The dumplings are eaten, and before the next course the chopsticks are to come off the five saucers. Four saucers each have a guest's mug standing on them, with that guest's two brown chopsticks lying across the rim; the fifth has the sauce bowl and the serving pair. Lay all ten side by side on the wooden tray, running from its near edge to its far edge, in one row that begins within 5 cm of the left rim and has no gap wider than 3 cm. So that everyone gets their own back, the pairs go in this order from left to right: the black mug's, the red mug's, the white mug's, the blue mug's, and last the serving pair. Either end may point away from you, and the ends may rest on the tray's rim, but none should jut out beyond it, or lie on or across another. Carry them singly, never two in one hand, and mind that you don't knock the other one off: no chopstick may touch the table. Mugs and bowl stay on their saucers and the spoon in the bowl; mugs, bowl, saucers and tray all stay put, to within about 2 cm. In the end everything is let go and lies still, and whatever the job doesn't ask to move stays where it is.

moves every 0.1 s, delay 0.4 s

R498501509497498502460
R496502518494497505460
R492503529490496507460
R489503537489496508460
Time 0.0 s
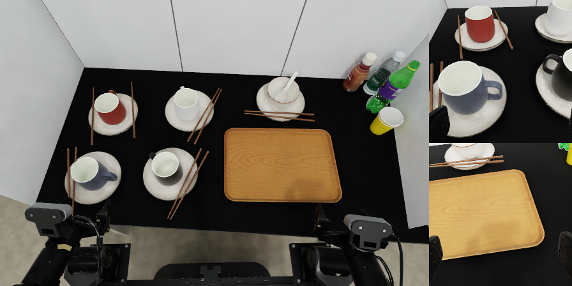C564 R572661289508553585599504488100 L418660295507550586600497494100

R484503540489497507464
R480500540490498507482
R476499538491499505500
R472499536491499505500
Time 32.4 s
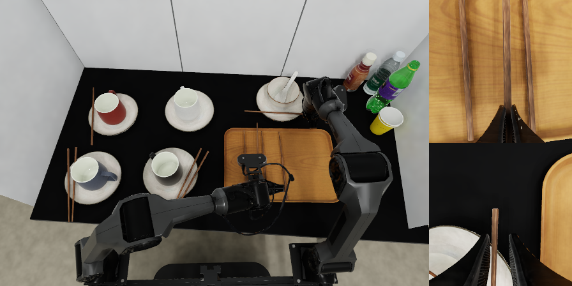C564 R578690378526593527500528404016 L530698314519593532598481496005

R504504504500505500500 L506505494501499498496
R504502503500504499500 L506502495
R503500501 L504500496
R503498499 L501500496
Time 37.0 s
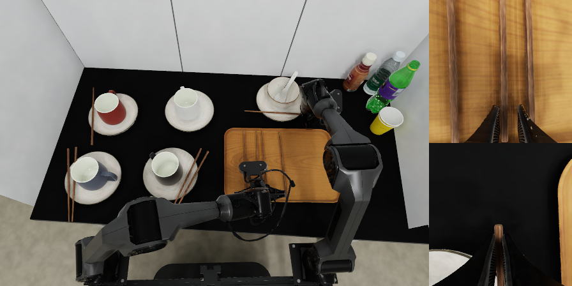C564 R580700381528593524493527404005 L532704312520592533598479499016

R492484494497479497495 L467481530497499502500
R491490492496478497495 L465485528497499503500
R490494492495477497495 L464488526497499503500
R489494492496477497495 L464489524496499503500
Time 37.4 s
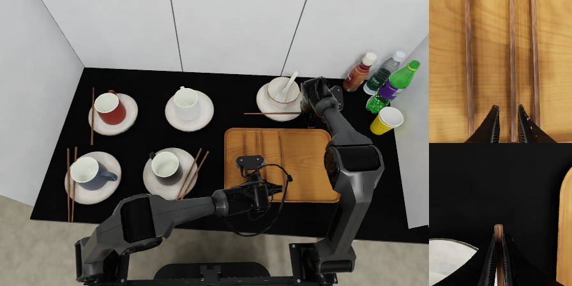C564 R579697382526593525503525403005 L528699316518593533598481499016

R489494494497477497495 L464489523496500502500
R488494494498477497495 L463489522496500502500
R487493495498477497495 L463490521496500502500
R486493495498477497495 L462491520496500502500
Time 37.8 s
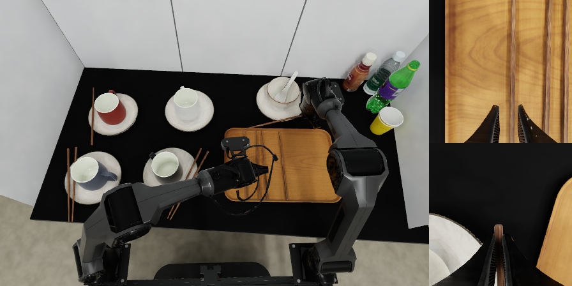C564 R577695379522594525527518406005 L517694326514594531599485503016

R485493495499477497495 L461491519497500501500
R485493494499477497495 L461491518497500501500
R484493494499476497495 L461491518497499501500
R484494493499476498495 L461491517497499501500
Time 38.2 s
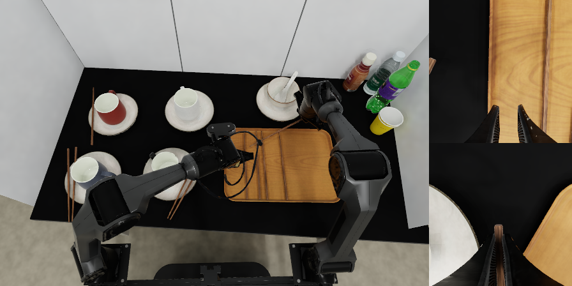C564 R575696376519595525550512414005 L506691335511595528599487504016

R483495492499476498495 L461492516497500501500
R483496492500476498495 L461493515497500502500
R483496492500476498495 L460494515497500502500
R483496492500476498495 L459494513497500501500
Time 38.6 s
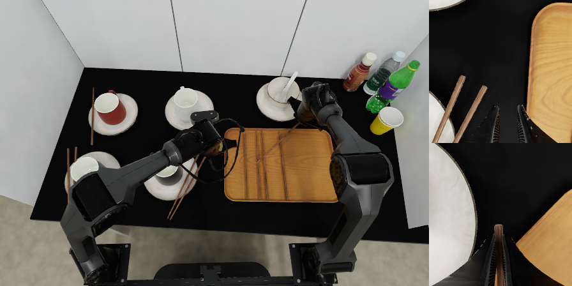C564 R571696374515596525571507430005 L494688342509596526599489506016

R483496491500477498495 L459494512497500501500
R483496491500477499495 L459495511497499501500
R483495491500477499495 L459496510497499502500
R483496491500476498495 L459498507497500502500
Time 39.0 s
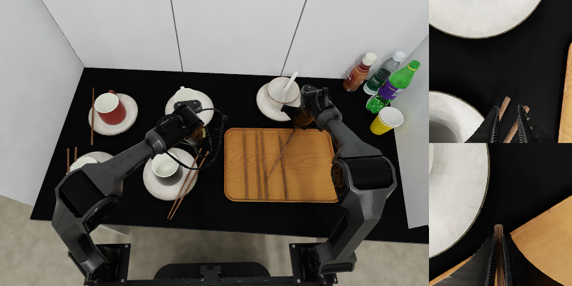C564 R567697370510596525587504450005 L481686349506597524599492507016

R483497491500476498495 L459498506497500502500
R485503493501480499495 L458499503497500501500
R487510495501484499495 L458499501497499501500
R490506498502490500495 L458501498497499501500
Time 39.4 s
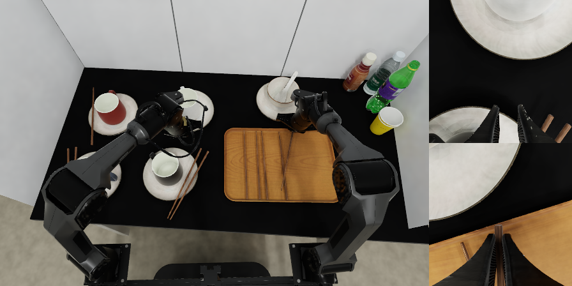C564 R563699366505597524596501474005 L467684354503598522599495510016

R493500501502495500495 L458501497497499501500
R495497502502497501495 L459502495497500501500
R495497502 L459502494497500501500
R495496502 L459503492497500501500
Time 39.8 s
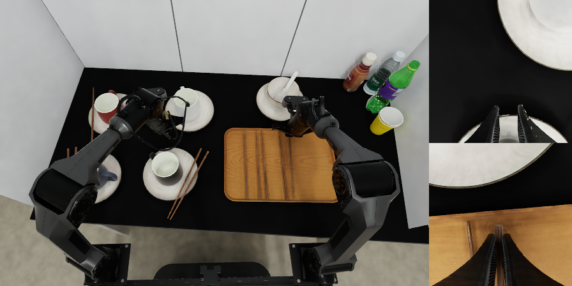C564 R560702363502597523600500495005 L454684357500598519599498511016

R496496502 L460503492497499500500
R497497501 L461504491497499500500
R497497501 L461504491497499500500
R498497501 L461504491497499500500
